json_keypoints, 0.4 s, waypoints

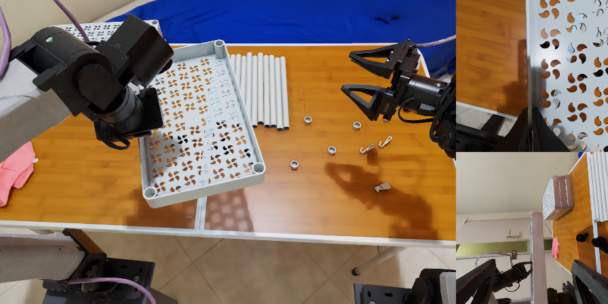R 348 -155 268, 44 89 -10, -6 -9 -99, 72. L 233 217 235, 36 12 -93, 32 -95 1, 2. Camera -73 2 704, 49 9 -87, 10 -99 -5
{"right": {"points": [295.2, -261.4, 280.6, 350.9, -150.6, 314.0, 345.7, -158.5, 222.6]}, "left": {"points": [189.6, 203.1, 346.1, 236.4, 206.4, 235.1, 229.3, 227.4, 234.9]}}

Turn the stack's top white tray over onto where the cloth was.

{"right": {"points": [303.3, -294.8, 255.5, 396.2, -206.1, 250.2, 369.5, -231.1, 165.7]}, "left": {"points": [174.9, 252.7, 292.9, 220.2, 271.9, 183.0, 208.3, 287.9, 182.7]}}
